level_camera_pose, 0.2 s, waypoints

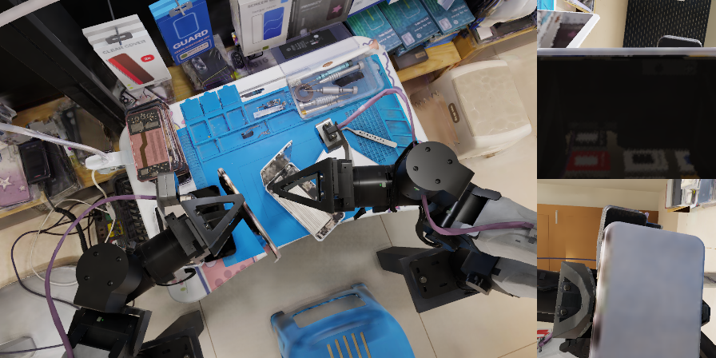R 24 516 66, -99 11 -3, 10 99 8, 89. L -48 539 41, 82 14 55, 7 -99 15, 75. Camera 745, 0 99 16, 100 0 0
R506629267401511497510599508089 L488635260582514555507401515075

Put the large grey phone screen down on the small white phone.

R504627267400505499505600502090 L488626262582502558501400502061
